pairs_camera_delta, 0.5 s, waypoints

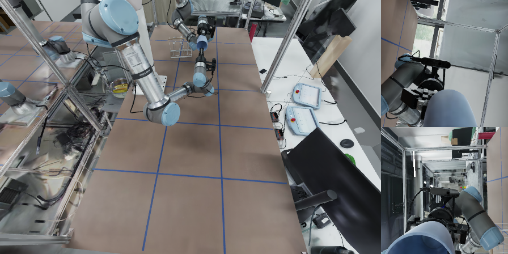R 78 -538 1147, 8 -85 52, 0 52 85, 4. L 82 -618 1158, -5 82 -57, 17 -55 -82, 61. Camera 1000, 0 -58 -82

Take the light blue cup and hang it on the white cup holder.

R: grip=+34 | L: position x=+0 y=+1 z=+1 rotation rx=-0.2 ry=+0.1 rz=+0.0 grip=-41
